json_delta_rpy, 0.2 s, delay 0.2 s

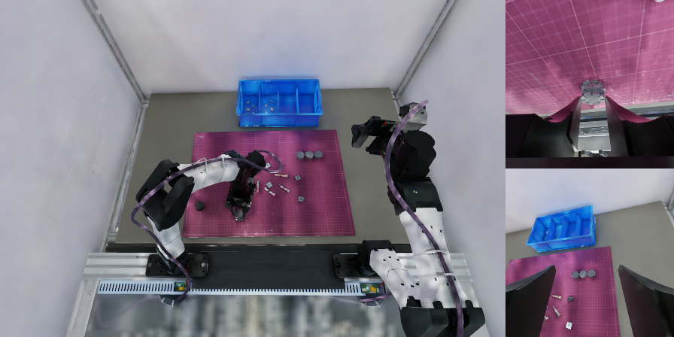R 311 -282 323, 98 7 -17, 2 -96 -28, 84. L 180 106 33, -8 2 -100, -21 -98 -1, 30. Camera -156 14 957, 48 4 -88, 1 -100 -4

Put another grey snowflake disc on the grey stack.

{"left": {"grip": 0.28}}
